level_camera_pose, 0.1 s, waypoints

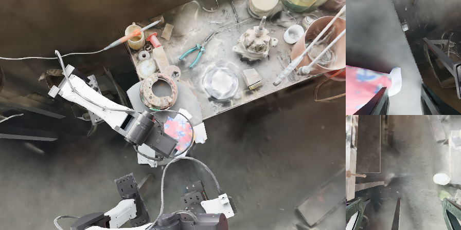R 105 773 -157, 46 87 18, 38 -1 -92, 98. L -73 867 44, 4 100 0, -100 4 -3, 41. Camera 1084, 0 99 13, 100 0 0
R526693211546587518538499408098 L482717261504600500400504497041

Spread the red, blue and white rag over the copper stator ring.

L482717261505600500400505497000
